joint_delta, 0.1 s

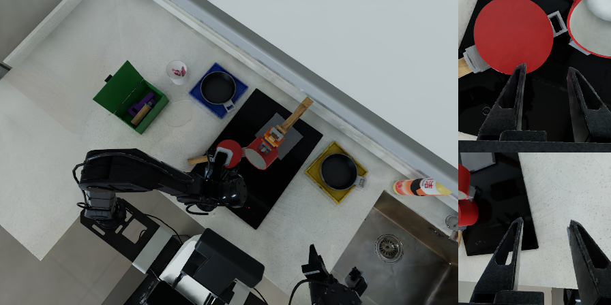R joints 38 56 -27 3 -18 52, 234 -234 203, 61 23 -76, -28 -84 -47, 39. L joints -55 105 -53 -3 47 -58, 310 92 119, 65 3 -76, 28 -94 20, 34. Camera 235 47 900, 14 9 -99, 56 -83 0

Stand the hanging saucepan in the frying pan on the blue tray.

R500500500500500500501 L483532465475510601501
